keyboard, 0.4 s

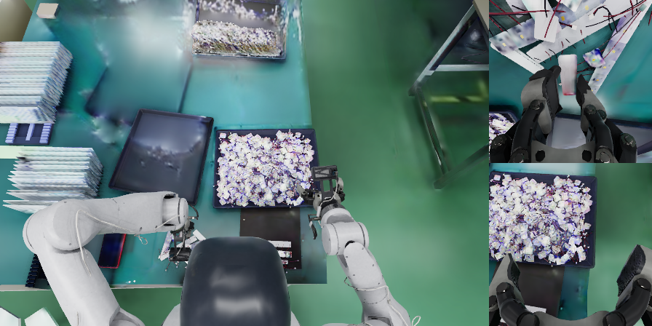R 232 998 376, -10 56 82, 99 2 11, 121. L -214 1186 272, 0 100 0, -100 0 -4, 16. Camera 1220, 0 91 41, 100 0 0

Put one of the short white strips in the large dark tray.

L> a1 r23 s1 x7
